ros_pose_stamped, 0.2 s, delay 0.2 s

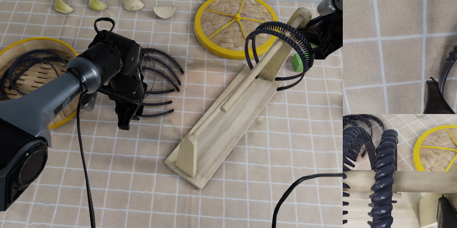R 544 -187 194, 42 67 -62, 86 -52 2, 11. L 423 129 35, 9 -6 -99, 100 -2 9, 23. Camera 6 0 753, 50 6 -86, 12 -99 0
right_pose: {position: {x: 0.5435, y: -0.1874, z: 0.1942}, orientation: {x: -0.781, y: -0.447, z: -0.384, w: 0.206}}
right_gripper: {position: 0.0113}
left_pose: {position: {x: 0.4231, y: 0.1288, z: 0.0352}, orientation: {x: 0.714, y: 0.697, z: 0.012, w: 0.055}}
left_gripper: {position: 0.0233}

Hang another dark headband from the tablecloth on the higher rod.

right_pose: {position: {x: 0.5434, y: -0.1875, z: 0.1942}, orientation: {x: -0.781, y: -0.447, z: -0.385, w: 0.206}}
right_gripper: {position: 0.0063}
left_pose: {position: {x: 0.4253, y: 0.1257, z: 0.0121}, orientation: {x: 0.717, y: 0.694, z: 0.016, w: 0.060}}
left_gripper: {position: 0.0238}
